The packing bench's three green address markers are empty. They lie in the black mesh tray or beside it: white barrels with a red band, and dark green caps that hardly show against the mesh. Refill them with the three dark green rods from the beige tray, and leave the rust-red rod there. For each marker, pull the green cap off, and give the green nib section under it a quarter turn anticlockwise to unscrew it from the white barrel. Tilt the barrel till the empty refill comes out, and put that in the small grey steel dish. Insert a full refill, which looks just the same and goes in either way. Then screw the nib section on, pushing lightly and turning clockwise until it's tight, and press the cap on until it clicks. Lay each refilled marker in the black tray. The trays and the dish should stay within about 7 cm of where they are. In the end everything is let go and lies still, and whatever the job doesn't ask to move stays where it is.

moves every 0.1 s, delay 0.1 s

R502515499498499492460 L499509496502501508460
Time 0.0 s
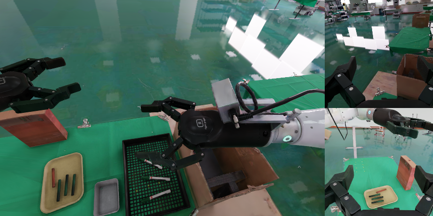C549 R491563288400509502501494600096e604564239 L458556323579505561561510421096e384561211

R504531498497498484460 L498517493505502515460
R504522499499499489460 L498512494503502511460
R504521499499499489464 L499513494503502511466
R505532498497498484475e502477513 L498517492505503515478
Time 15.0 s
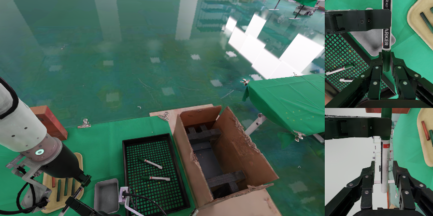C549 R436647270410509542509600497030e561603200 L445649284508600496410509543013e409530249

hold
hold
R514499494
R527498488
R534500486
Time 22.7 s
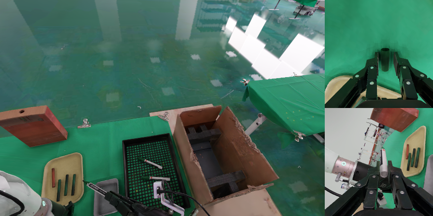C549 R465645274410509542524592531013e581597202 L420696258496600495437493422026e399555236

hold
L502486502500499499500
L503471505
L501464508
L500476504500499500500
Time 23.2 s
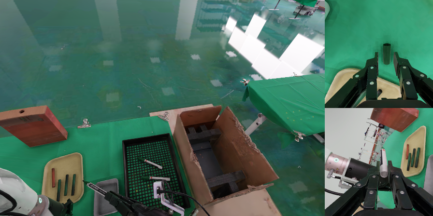C549 R465645274410509542524592531013e581597202 L421689259497600495438494422026e398551236

L503480510500497499500
L507477517499495498500
L510474526500495497500
L507482517500496498500
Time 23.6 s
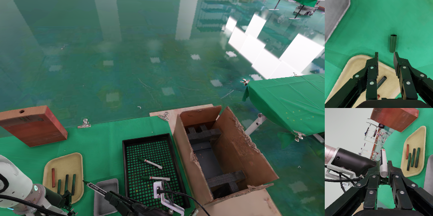C549 R465645274410509542524592531013e581597202 L423679265499600495441495419026e397545238

L507482516500496499500
L508478519500495498500
L511474526501495497500e507492508
L506483516500497498500
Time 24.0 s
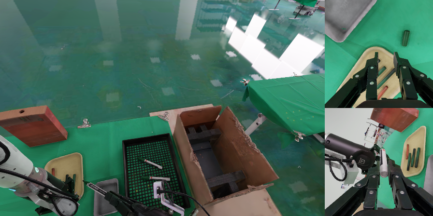C549 R465645274410509542524592531013e581597202 L426670273502600495446497416026e400541242

L508483515500497498500
L509478519500495498500
L512473526501495498500
L508482516500497499500
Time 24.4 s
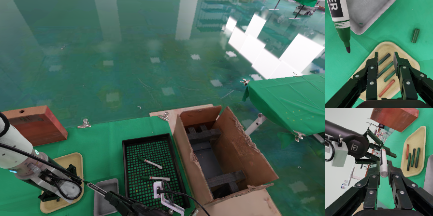C549 R465645274410509542524592531013e581597202 L430662281505600496451499413026e403538244

L512483511500497498500
L515481508500497498500
L516480510500497498500
L511486506
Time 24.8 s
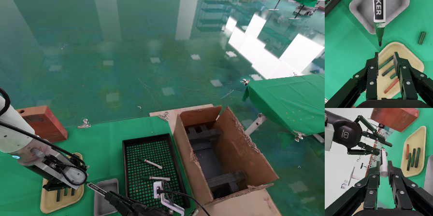C549 R465645274410509542524592531013e581597202 L435654286508600497455500411026e406534247

L511491500
L511494496
L510495495
L507496496
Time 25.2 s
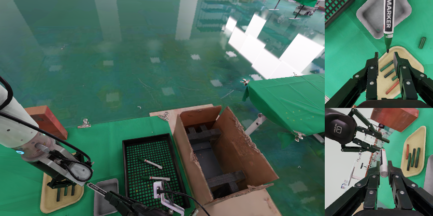C549 R465645274410509542524592531013e581597202 L439651286509600496457501410026e408532249

L506496497
L505497497
L505497497
L505497497
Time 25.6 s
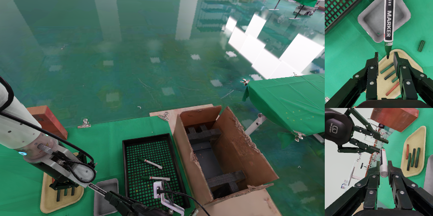C549 R465645274410509542524592531013e581597202 L442649285509600496456501410026e408531249

L503497498
L500499498
hold
hold
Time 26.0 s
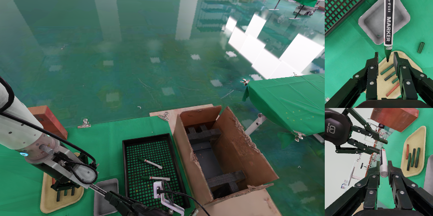C549 R465645274410509542524592531013e581597202 L444649284509600496456501410026e408530249

hold
L501499498
L504497496
L504498497
L501499498
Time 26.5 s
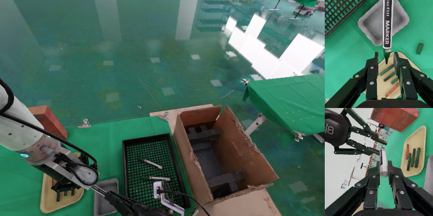C549 R465645274410509542524592531013e581597202 L445648283509600496456500410026e408530249

L500500499500500501475
L500500500500500501475
L500500500500501500486
L501499500500501500492
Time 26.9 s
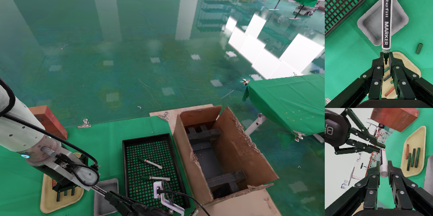C549 R465645274410509542524592531013e581597202 L445648283508600496456500410009e408530249

L501499500500500500492
L500500500500500500492
R500501500522498490490
R500501500544496480490
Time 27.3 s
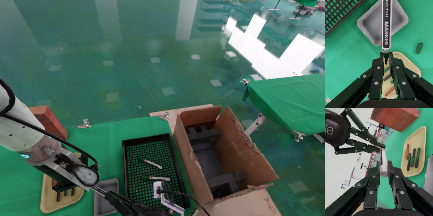C549 R465645274410509542527589538013e581597202 L445648283508600496456500410009e408530249

R500500500548496479490
R500501500547496479490
R500501500547496479490
R501501500548496478490
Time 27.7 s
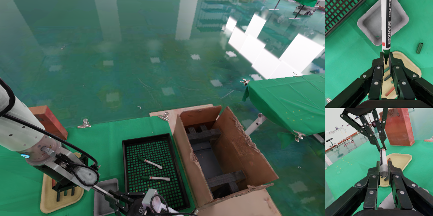C549 R465644274410509542543529586013e578598198 L445648283508600496456500410009e408530249

R501501501548496478490 L498500501
R501502501547496479490 L496500501
R500502501526498488490 L489501504
R500501501504500498490 L482502507
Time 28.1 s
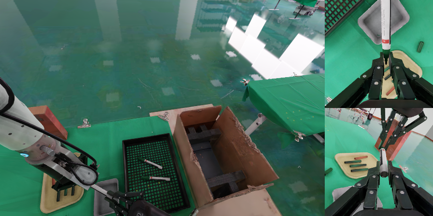C549 R465644274410509542535456583013e575599195 L443648284508600497455501411009e408530249

R501502501483502507490 L479515502500500501492
R501502500466504515490 L483527496501501501492
R500501500470503513490 L486527495500502501492
R500501500470503513490e511496510 L489525491501504501492
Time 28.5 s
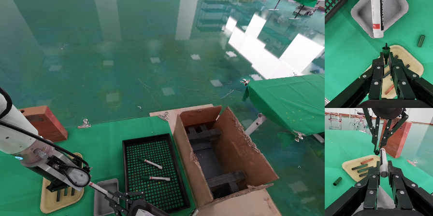C549 R465644274410509543542486590013e576599195 L436655284507600496454500411009e406534247

R501500500466503515490e512496512 L492528486502505502492
R501501499469503514490 L493527482501505502492
R501502501469503514490 L493527484501505502492
R500502500465503515490 L493529484501505502492
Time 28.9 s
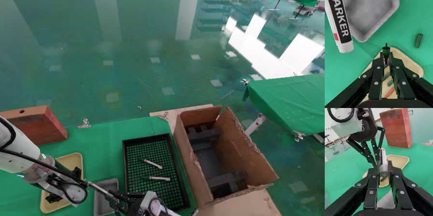C549 R465644274410509543543538582013e579598198 L433666279505600498447501415009e402540244

R501500500469503514490 L493527483501505502492
R501500499469503514490 L493527485502505502492
R501501500465503515490 L493529484502505502492
R501501501468503514490 L494528484501505502492
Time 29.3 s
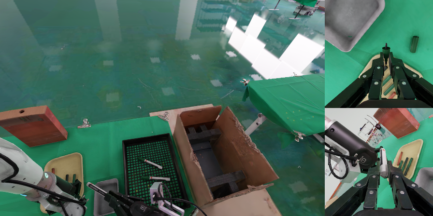C549 R465645274410509543531581549013e581597201 L430677272502600499441501419009e400546241

R506507498484502506490 L496529490500504501492
R511514495497500500490 L498533495
R513514495 L499531497501501501492
R513515495499501499490 L500523499
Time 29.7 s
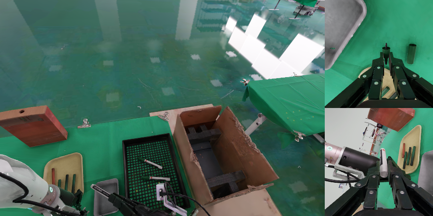C549 R469649273410511543525592531013e582597203 L429690267500600500438500422009e401553238

R515516495499501498490 L500517501
R518520494 L499510502
R519520494499501498490 L500505501
R509510497 L501502501500500500514
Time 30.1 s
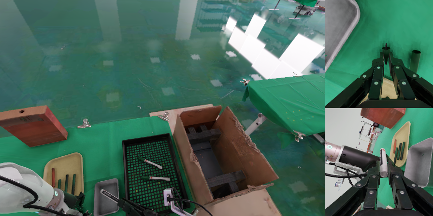C549 R476657270411514543528591529013e581597203 L429696267500600500437500422009e403557238

L501502501500500500514
L501501500500500500511
hold
hold
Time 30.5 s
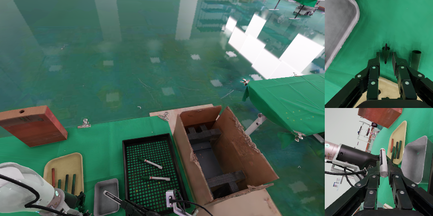C549 R477658270411515543529591529013e581597203 L428696267499600500437500422021e403557238

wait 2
L499486503500501500500
L497471505501503500500
L494469507
L488483515502508501500
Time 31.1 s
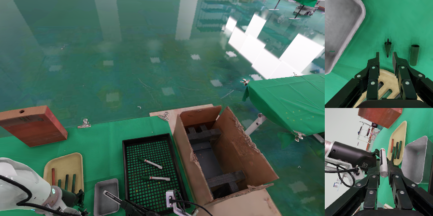C549 R477658270411514544529591529013e581597203 L429689269500600501435501424022e401554239

L483492524503514502500
L481496529503515503500
L483498530503515503500
L484499530504514502500e503504501
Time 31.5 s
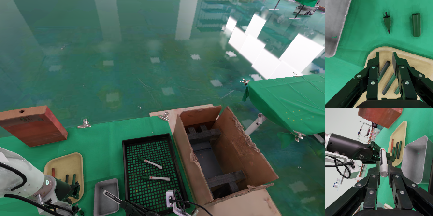C549 R477658270411514544529591529013e581597203 L422686278497600504421501439022e401551240

L483499529504514502500e502505499
L489500515502508501500
L491500514502507501500
L491500517502510501500
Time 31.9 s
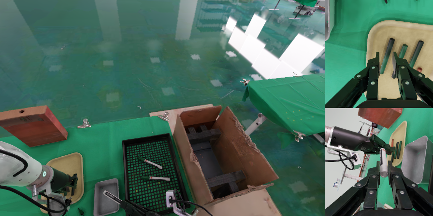C549 R477658270411514544529591529013e581597203 L417686288496599510411501454022e402552240

L489500518502508501500
L496500510501504500500
L496500508501503500500
L496500509501505501500
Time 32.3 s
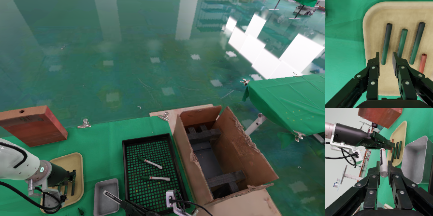C549 R477658270411514544529591529013e581597203 L413686293496599512407501464022e404552241

L495500509501504501500
L497500507501504500500
L496500506501503500500
L496500506501503500500
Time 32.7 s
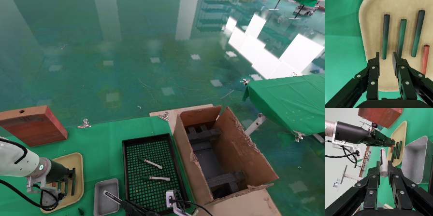C549 R477658270411514544529591529013e581597203 L412686297496599514404500471022e405553241

L495499507501503501500
L497499506
L499500504
hold
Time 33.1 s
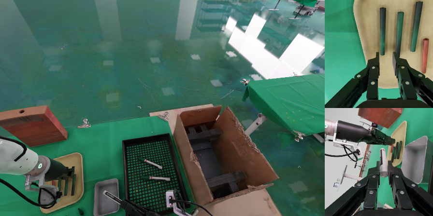C549 R477658270411514544529591529013e581597203 L410686299495599515403499474022e405553241

hold
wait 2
R502515500497499494490 L502510501500501500500
R503530501495498489490 L505520501
R505526499496498490490 L505517499
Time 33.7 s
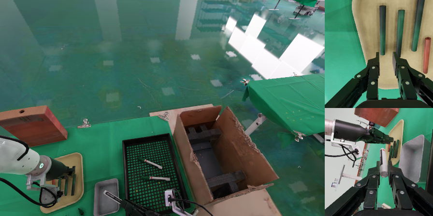C549 R477661270412520543533591526013e583596203 L410689299495599515403499475022e407555242

R504522500496497490490 L503511500
R503522501496496489490 L500509501
R505519502497497490490 L501508500
R502510505497494490490 L501505500
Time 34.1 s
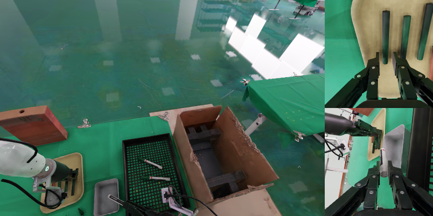C549 R478670270414535538544587521013e589592207 L411694299496599515403499475022e410559242

R500505508497490488490 L501504500
R502500514499489487490 L500502500500500499478
R503501513500491489490 L500501500500500499478
R503500511501492491490 L499500500500499500489
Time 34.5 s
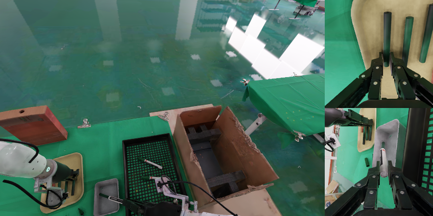C549 R477672273416549525554581522013e595585223 L411695299496599515403500475010e412560242

R502499509500493492490 L499500500500500500493
R501498509500493492490 L499500500500500500493
R500498510500493492490 L499500499500500500493
R500498509500494494490
